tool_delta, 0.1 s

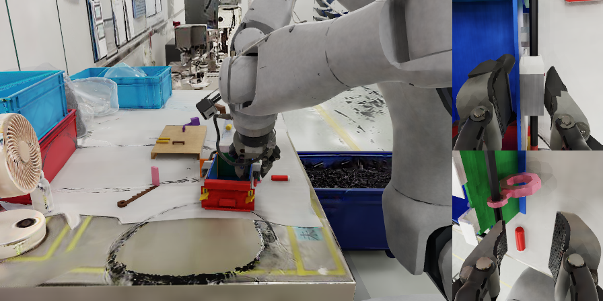R 49 345 855, -6 86 -51, 10 52 85, 36. L 60 344 734, 6 87 50, 99 0 -12, 22. Camera 400, 0 38 93, 100 0 0

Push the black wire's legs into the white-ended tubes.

R500494503500500500501 L500500500500500500478
